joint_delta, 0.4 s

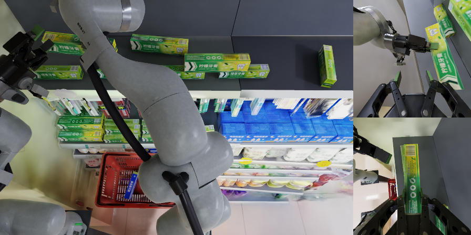R joints 24 -1 2 -76 22 97 -56, 501 73 646, 15 49 -86, 99 -12 10, 40. L joints -6 -53 0 -142 -111 145 -141, 439 154 727, 75 -63 21, 39 17 -90, 76. Camera -105 -222 1175, 51 0 -86, 0 -100 0

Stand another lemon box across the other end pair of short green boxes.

R503569510554519431468461 L482302500407444474604499
